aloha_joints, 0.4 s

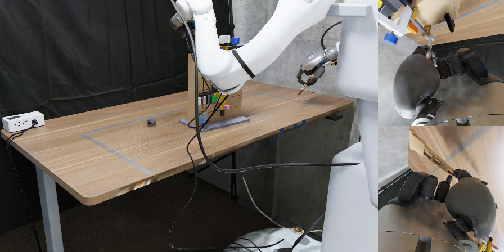R joints -89 -35 41 -111 -68 44 19, 404 -476 104, 26 -41 -88, -97 -14 -21, 9, tips -74 -154 220, -74 -170 221, -38 -138 130, -17 -140 127, 0 -149 119. L joints 33 37 14 -126 18 30 -44, 567 67 348, 0 -59 -81, 100 1 -1, 5, tips -49 163 214, -51 177 216, -22 149 125, -2 151 121, 15 158 110. Camera -520 1135 496, 69 -64 -32, -68 -73 0
[0.575, 0.649, 0.253, -2.192, 0.313, 0.515, -0.774, 0.05, -0.049, 0.163, 0.214, -0.051, 0.177, 0.216, -0.022, 0.149, 0.125, -0.002, 0.151, 0.121, 0.015, 0.158, 0.110, -1.559, -0.617, 0.724, -1.930, -1.182, 0.770, 0.338, 0.10, -0.074, -0.154, 0.220, -0.074, -0.170, 0.221, -0.038, -0.138, 0.130, -0.017, -0.140, 0.127, 0.000, -0.149, 0.119]

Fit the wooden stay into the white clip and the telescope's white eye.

[0.575, 0.649, 0.253, -2.192, 0.313, 0.515, -0.774, 0.00, -0.049, 0.163, 0.214, -0.051, 0.177, 0.216, -0.022, 0.149, 0.125, -0.002, 0.151, 0.121, 0.015, 0.158, 0.110, -1.641, -0.525, 0.690, -2.158, -1.368, 0.720, 0.217, 0.00, -0.075, -0.153, 0.220, -0.074, -0.170, 0.221, -0.038, -0.138, 0.130, -0.017, -0.140, 0.127, 0.000, -0.149, 0.119]
